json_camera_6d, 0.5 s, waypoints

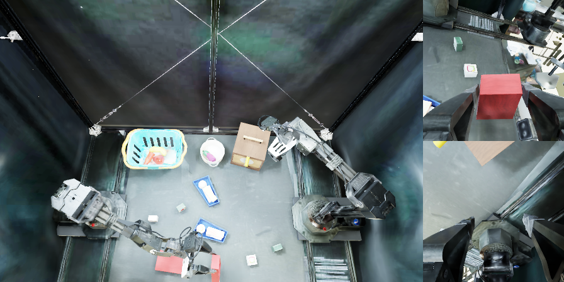R 279 52 1089, 1 46 89, 76 -59 29, 61. L 9 437 981, 92 34 18, -11 67 -73, 53. Camera 1252, 2 -43 -90
{"right": {"position": [0.279, 0.052, 1.089], "rotation": [-0.654, -0.669, 0.352, 0.756, -0.586, 0.290], "gripper": 0.061}, "left": {"position": [0.009, 0.437, 0.981], "rotation": [0.375, -0.656, -0.655, -0.105, 0.672, -0.733], "gripper": 0.053}}

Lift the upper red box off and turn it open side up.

{"right": {"position": [0.279, 0.052, 1.089], "rotation": [-0.658, -0.666, 0.352, 0.753, -0.589, 0.292], "gripper": 0.062}, "left": {"position": [0.038, 0.450, 1.013], "rotation": [0.050, -0.433, -0.900, -0.004, 0.901, -0.434], "gripper": 0.042}}
